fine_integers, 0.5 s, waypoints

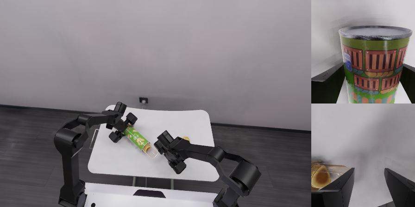R 231 -73 50, 19 20 -96, -68 -68 -28, 42. L 387 158 31, 22 -26 -94, 72 -61 34, 65. Camera -69 -21 890, 62 2 -78, 5 -100 1
23140,-7266,5019,-26578,10976,-1515,4212,38737,15821,3122,25501,11621,1314,6542

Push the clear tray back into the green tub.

20389,-6179,4748,-26491,9555,-1612,4252,38727,15828,3127,25511,11607,1307,5888
